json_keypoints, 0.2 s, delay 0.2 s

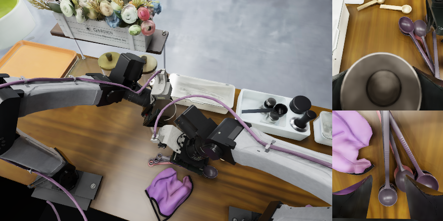R 132 -66 67, 4 36 -93, 100 -10 0, 48. L 254 29 124, 1 -91 -41, -100 0 -3, 82. Camera -74 -32 694, 51 11 -85, 22 -98 0
{"right": {"points": [127.4, -109.7, 178.4, 97.8, -63.0, 66.5, 165.8, -69.6, 66.6]}, "left": {"points": [252.3, 138.0, 173.1, 202.4, 28.7, 122.3, 304.7, 28.6, 125.3]}}

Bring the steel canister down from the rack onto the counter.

{"right": {"points": [127.4, -109.7, 178.5, 97.9, -62.9, 66.7, 165.8, -69.5, 66.8]}, "left": {"points": [251.8, 142.0, 151.2, 208.1, 33.0, 101.6, 294.0, 33.5, 99.3]}}
